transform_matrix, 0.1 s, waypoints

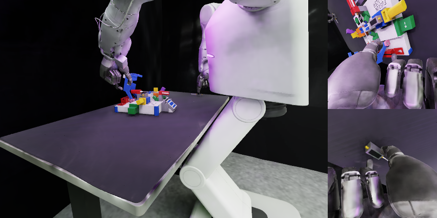R 353 -485 26, 8 2 -100, -20 98 0, 32, tips -40 -74 200, -36 -113 198, -18 -75 99, 1 -78 90, 19 -87 80. L 514 168 141, -28 -49 -83, 83 32 -47, 35, tips -46 74 198, -44 118 199, -17 75 101, 3 76 93, 21 82 84. Camera -30 775 243, 47 -85 -26, -88 -48 0
right matrix: -0.977 -0.196 0.082 0.353 -0.195 0.981 0.021 -0.485 -0.084 0.004 -0.996 0.026; gripper: 0.032; thumb: -0.040 -0.074 0.200; index: -0.036 -0.113 0.198; middle: -0.018 -0.075 0.099; ring: 0.001 -0.078 0.090; little: 0.019 -0.087 0.080
left matrix: -0.489 0.826 -0.280 0.514 0.813 0.317 -0.488 0.168 -0.315 -0.466 -0.827 0.141; gripper: 0.035; thumb: -0.046 0.074 0.198; index: -0.044 0.118 0.199; middle: -0.017 0.075 0.101; ring: 0.003 0.076 0.093; little: 0.021 0.082 0.084

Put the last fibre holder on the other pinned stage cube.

right matrix: -0.976 -0.198 0.085 0.354 -0.197 0.980 0.022 -0.484 -0.088 0.004 -0.996 0.020; gripper: 0.035; thumb: -0.039 -0.075 0.199; index: -0.036 -0.112 0.198
left matrix: -0.488 0.826 -0.282 0.514 0.816 0.317 -0.483 0.168 -0.309 -0.466 -0.829 0.141; gripper: 0.036; thumb: -0.046 0.075 0.198; index: -0.043 0.117 0.198
